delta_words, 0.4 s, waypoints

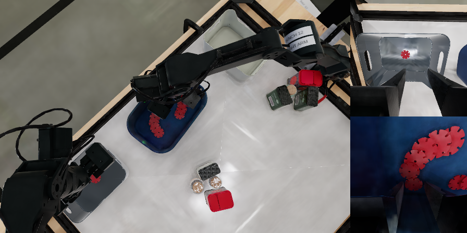R -22 737 192, -12 98 13, -55 4 -83, 35. L -225 632 -59, -1 100 0, 71 0 71, 38. Camera 755, -1 99 15, 100 1 0

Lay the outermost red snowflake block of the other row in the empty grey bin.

R left 1 tipaway 0 close 14 L right 31 away 21 tipnear 1 tipright 1 close 1
